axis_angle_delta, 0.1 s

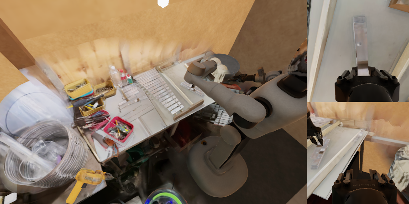R 385 -319 150, 77 28 -57, 34 -94 1, 45. L 538 -18 60, 26 8 -96, -31 95 0, 30. Camera -75 755 1079, 51 -28 -81, -49 -87 -1

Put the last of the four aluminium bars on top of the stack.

right position: 0.0 0.0 0.0; gripper: 4.6
left position: 0.1 0.1 -1.0; rotation: -0.93 0.21 -0.31 0.2; gripper: 0.0
